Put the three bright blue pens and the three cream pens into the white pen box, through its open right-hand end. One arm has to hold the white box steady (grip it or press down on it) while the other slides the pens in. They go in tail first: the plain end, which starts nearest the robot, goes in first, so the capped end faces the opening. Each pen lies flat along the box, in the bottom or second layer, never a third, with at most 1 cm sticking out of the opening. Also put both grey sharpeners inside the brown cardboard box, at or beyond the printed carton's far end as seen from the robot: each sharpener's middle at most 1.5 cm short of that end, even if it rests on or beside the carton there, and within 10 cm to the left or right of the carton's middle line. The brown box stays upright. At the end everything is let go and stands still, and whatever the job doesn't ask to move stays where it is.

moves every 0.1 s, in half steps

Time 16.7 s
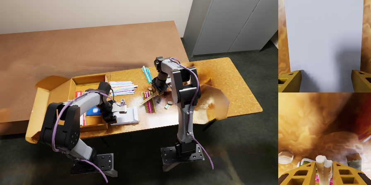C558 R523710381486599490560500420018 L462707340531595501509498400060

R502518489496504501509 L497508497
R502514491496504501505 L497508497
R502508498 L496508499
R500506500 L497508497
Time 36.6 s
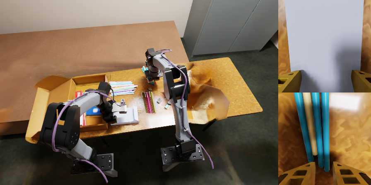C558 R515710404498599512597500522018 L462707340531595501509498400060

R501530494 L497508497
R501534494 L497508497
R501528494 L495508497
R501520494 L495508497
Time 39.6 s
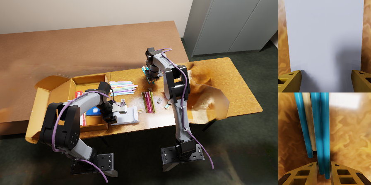C558 R516708403498599510598500522013 L462707340531595501509498400060

R498490502 L497508497
R498496502 L495508497
L497508497
R498504500 L497508497
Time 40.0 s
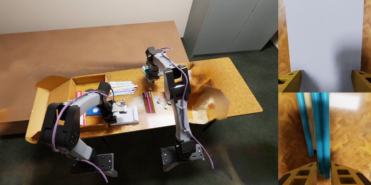C558 R516707403498599511598500521013 L462707340531595501509498400060

R498504500 L495508497
L495508497
L497508497
L497508497
L495508497
L495508497
L495508497
R492494481500508500500 L497508497
R485484460500518500500 L497508497
R478476437500532500500 L495508497
R469468425502542500500 L495508497
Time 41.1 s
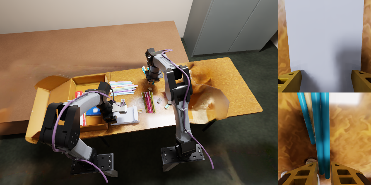C558 R515704397498600509599501511013 L462707340531595501509498400060

R460472423504548499500 L497508497
R462482424503554497500 L497508497
R472496431503558495500 L495508497
R477504434503560493500 L495508497
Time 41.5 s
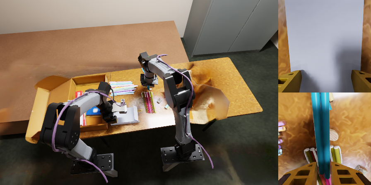C558 R507700384499600509599502488013 L462707340531595501509498400060

R480510439504560491500 L497508497
R480510441504562491500 L497508497
R483512444506562490500 L495508497
R486514446506562492500 L495508497
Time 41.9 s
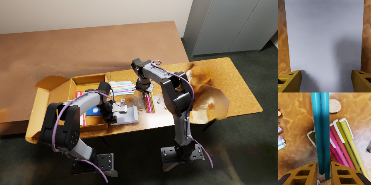C558 R502701375502600508592501462013 L462707340531595501509498400060

R488518449506562492500 L497508497
R491520451504562491500 L497508497
R494522456504560491500 L495508497
R497524458504560491500 L495508497
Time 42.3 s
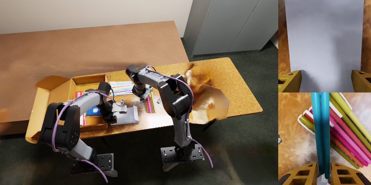C558 R498703367505600506578500438013 L462707340531595501509498400060

R502524463504556491500 L497508497
R503522469506554490500 L497508497
R507526478506540490500 L495508497
R511528483506526488500 L495508497
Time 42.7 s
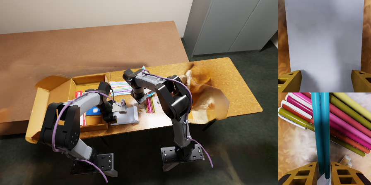C558 R496706363506600505562500421013 L462707340531595501509498400060

R513526487504514489500 L497508497
R515528493504506489500 L497508497
R515530493504502489500 L495508497
R517532492502500489500 L495508497
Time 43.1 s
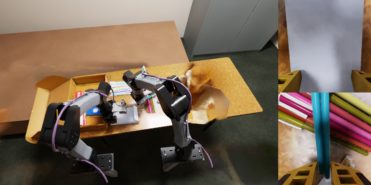C558 R496707363506600505558501418011 L462707340531595501509498400060

R517534492501500487500 L497508497
R517536494501498487505 L497508497
R517534492501498487500 L495508497
R518532490499498486505 L495508497
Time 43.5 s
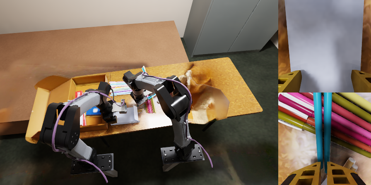C558 R496708363505600507557503418003 L462707340531595501509498400060

R520528489499498486505 L495508497
R520528489499498486500 L497508497
R520528489499498486505 L497508497
R520528489498498484500 L495508497
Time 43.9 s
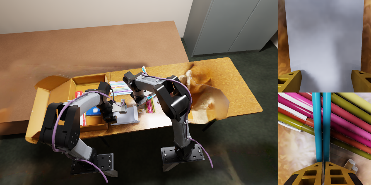C558 R496709363506600507557502418000 L462707340531595501509498400060

R516524490497498486500 L497508497
R513518493498498490500 L497508497
R509514494497500495500 L495508497
R507508496 L495508497
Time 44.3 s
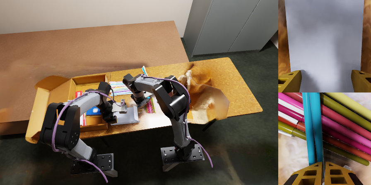C558 R498711362511599507558499418000 L462707340531595501509498400060

L495508497
L497508497
L497508497
R500502500500500498530 L495508497
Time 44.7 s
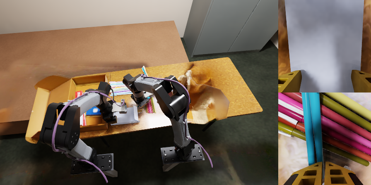C558 R498712362511599507558499418005 L462707340531595501509498400060

R500502500500500498530 L495508497
R500502500500500500518 L495508497
R498496500 L495508497
R498492500 L497508497
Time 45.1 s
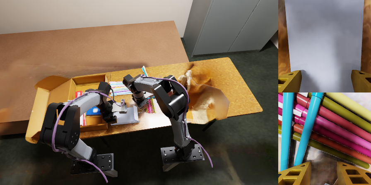C558 R498713361512599506558498419029 L462707340531595501509498400060

R498492502 L497508497
R503478505499500504500 L495508497
R510464510497500507500 L495508497
R525454521492500512500 L495508497
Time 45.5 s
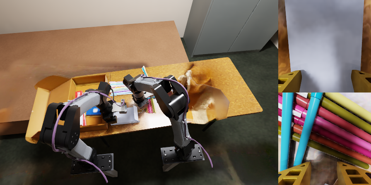C558 R499713362512599505558497418029 L462707340531595501509498400060

R538444530490498519500 L495508497
R549438542486498528500 L497508497
R549438542484494530500 L497508497
R539444534484492530500 L495508497
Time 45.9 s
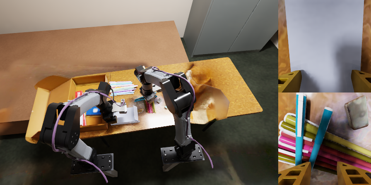C558 R509708370504600499554497416029 L462707340531595501509498400060

R528452522484488528500 L495508497
R510464506487488523500 L495508497
R505470503488488521500 L497508497
R504476501488490519500 L497508497
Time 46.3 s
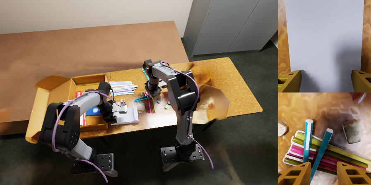C558 R514705373496600495556498417029 L462707340531595501509498400060

R505476505490492519500 L495508497
R508480508489494517500 L495508497
R507486505489496515500 L497508497
R503488503489494515500 L495508497
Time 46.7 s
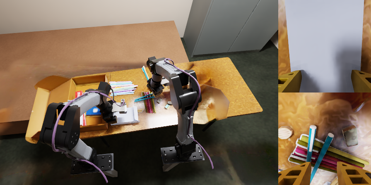C558 R517702375492600494557499418029 L462707340531595501509498400060

R502490502489494515500 L495508497
R505488503489496515500 L495508497
R500490502491496512500 L497508497
R496490499492496510500 L497508497
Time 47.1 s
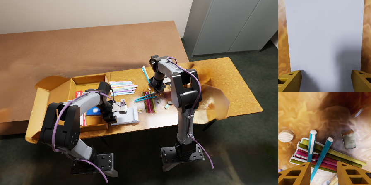C558 R518702377490599492557499418029 L462707340531595501509498400060

R491492496492496510500 L495508497
R490492494494496510500 L495508497
R491492496494496510500 L495508497
R491492496494498508500 L497508497
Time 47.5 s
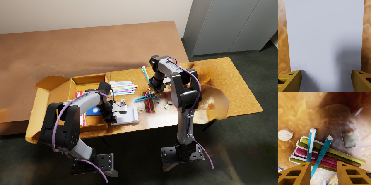C558 R518701376488599490558499418029 L462707340531595501509498400060

R493494497495498507500 L495508497
R495498497497500505500 L495508497
L495508497
L497508497
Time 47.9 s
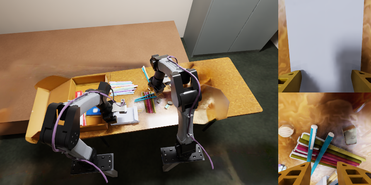C558 R517701376486598489558499419029 L462707340531595501509498400060

L495508497
L495508497
L495508497
R504506501500508500495 L495508497
R506512501500514500495 L495508497
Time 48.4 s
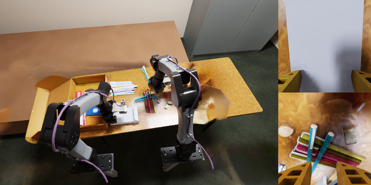C558 R517701376486598488558499418026 L462707340531595501509498400060

R511520502500526500490 L495508497
R513530501500536500491 L497508497
R513534503502544500494 L497508497
R512532509504546499500 L495508497
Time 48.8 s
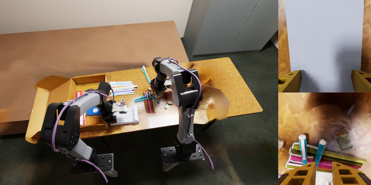C558 R520705374485598487545495411016 L462707340531595501509498400060

R507524515508544500500 L495508497
R506518517509538502500 L495508497
R502508516509528502500 L495508497
R499500515511518502500 L495508497
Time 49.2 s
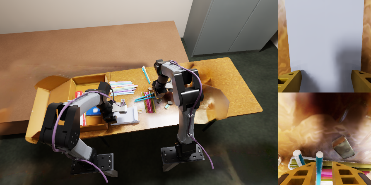C558 R522709375484598489531494405016 L462707340531595501509498400060

R497496513511512502500 L497508497
R496496509509508502500 L497508497
R496500509508506500500 L495508497
R496504509508506500500 L495508497
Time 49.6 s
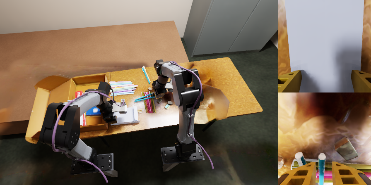C558 R522710375484598490529495404016 L462707340531595501509498400060

R497510507506504501500 L497508497
R497514507506502501500 L495508497
R497510505506502501500 L495508497
R499508504 L495508497
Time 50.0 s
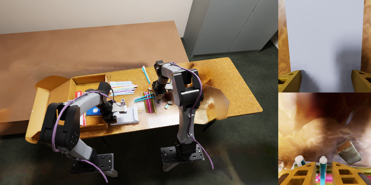C558 R522711376483598492528497404016 L462707340531595501509498400060

R498504502 L495508497
R499502504 L497508497
R498502502504502499495 L497508497
R498502502504502499495 L495508497
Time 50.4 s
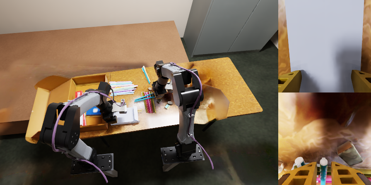C558 R522712376483598492528497404013 L462707340531595501509498400060

R498500502502502500493 L495508497
R499498504502502500494 L495508497
R499496504502500500495 L497508497
R498496502502500500495 L495508497
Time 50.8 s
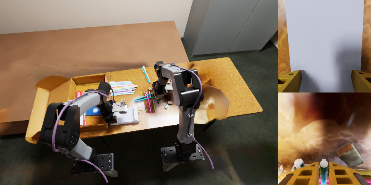C558 R522712376483598493527497404008 L462707340531595501509498400060

R500496502502500500495 L495508497
R500496502502500502495 L495508497
R500496502502500502505 L497508497
R498496500 L495508497
R498486500 L495508497
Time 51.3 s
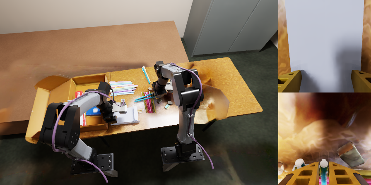C558 R522712376483598493527498404008 L462707340531595501509498400060

R500476500 L495508497
R511468504 L497508497
R522464505 L495508497
R526468504 L495508497
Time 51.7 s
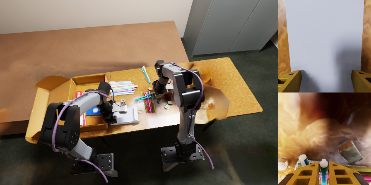C558 R523710377483598495526499403008 L462707340531595501509498400060

R526472504 L495508497
R521474503 L495508497
R519476502498494498500 L497508497
R519474504498494498500 L497508497
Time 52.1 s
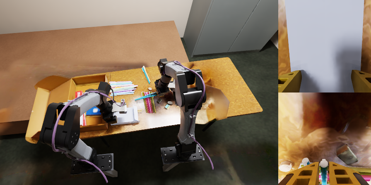C558 R526708378483598495525499403008 L462707340531595501509498400060

R517478504 L495508497
R511482502 L495508497
R506486499 L497508497
R503486497 L495508497
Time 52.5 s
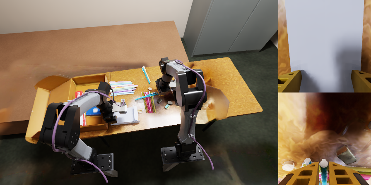C558 R527707378483598495525499403008 L462707340531595501509498400060

R504486499 L495508497
R504488499 L495508497
R504490499 L495508497
R503496497 L495508497
